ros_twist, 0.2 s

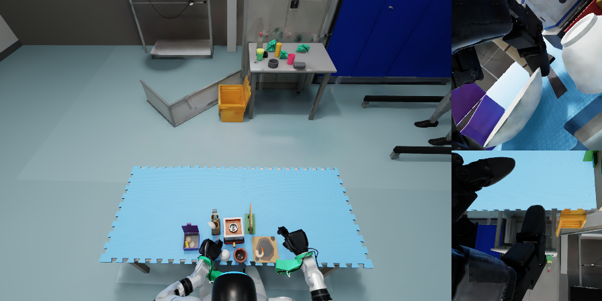R 276 -216 188, 46 25 -85, 74 42 52, 39, tips -3 58 135, -5 106 133, -43 38 56. L 271 118 26, 40 38 -83, -67 74 1, 85, tips 4 -35 135, 1 -132 137, -38 -38 67. Camera -45 6 1182, 64 2 -77, -1 -100 -3

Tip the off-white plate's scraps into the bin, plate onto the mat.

right_twist: {linear: {x: 0.000, y: 0.000, z: 0.000}, angular: {x: 0.00, y: 0.00, z: 0.00}}
right_gripper: {position: 0.045}
right_thumb: {thumb_x: 0.000, thumb_y: 0.000, thumb_z: 0.000}
right_index: {index_x: 0.000, index_y: 0.000, index_z: 0.000}
right_middle: {middle_x: 0.000, middle_y: 0.000, middle_z: 0.000}
left_twist: {linear: {x: -0.003, y: 0.000, z: 0.002}, angular: {x: 0.00, y: 0.00, z: 0.00}}
left_gripper: {position: 0.041}
left_thumb: {thumb_x: 0.000, thumb_y: 0.000, thumb_z: 0.000}
left_index: {index_x: 0.000, index_y: 0.000, index_z: 0.000}
left_middle: {middle_x: 0.000, middle_y: 0.000, middle_z: 0.000}
